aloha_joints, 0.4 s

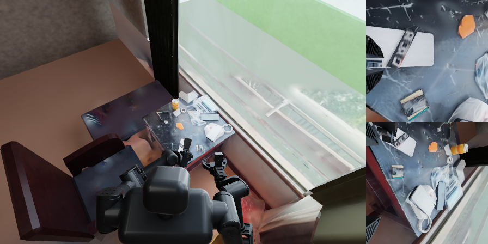R joints 23 -17 -16 -159 -42 78 -18, 368 -247 228, 80 8 -60, 12 -99 3, 94. L joints -36 4 -58 -79 77 40 65, 471 -92 49, 53 -10 -84, -20 -98 -1, 19. Camera -100 -40 1354, 54 -1 -84, 2 -100 3
[-0.628, 0.069, -1.018, -1.381, 1.352, 0.704, 1.129, 0.20, 0.407, -0.291, -0.274, -2.772, -0.740, 1.358, -0.308, 1.00]

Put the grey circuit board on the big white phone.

[-0.667, 0.189, -1.016, -1.555, 1.507, 0.714, 1.246, 0.20, 0.327, -0.316, -0.286, -2.735, -0.897, 1.435, -0.421, 1.00]
